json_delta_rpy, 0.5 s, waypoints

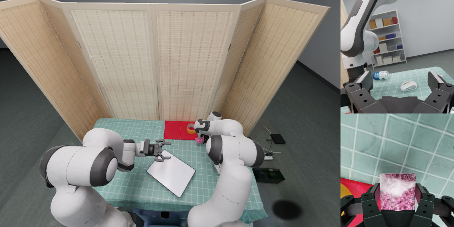R 619 -294 56, 1 13 -99, -97 -25 -4, 53. L 382 -21 254, 5 -100 0, -98 -5 -19, 84. Camera -61 -51 1063, 69 4 -72, 7 -100 0

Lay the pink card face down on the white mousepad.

{"right": {"position": {"x": -110.0, "y": 84.4, "z": 106.3}, "rotation": {"roll": 37.3, "pitch": 2.1, "yaw": 1.5}, "grip": 0.50}, "left": {"position": {"x": 0.0, "y": 0.2, "z": 0.1}}}
